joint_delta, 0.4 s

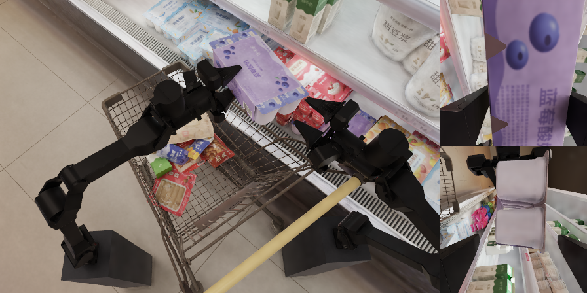R joints 38 42 56 -12 -5 -85, 220 -214 592, 73 68 3, 4 -8 100, 86. L joints -54 103 95 11 5 -92, 324 -68 595, 52 -85 6, 0 7 100, 62. Camera -151 3 1206, 44 -3 -90, -6 -100 0

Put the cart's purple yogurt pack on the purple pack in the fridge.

R503527497538503499499 L500500500500500500459
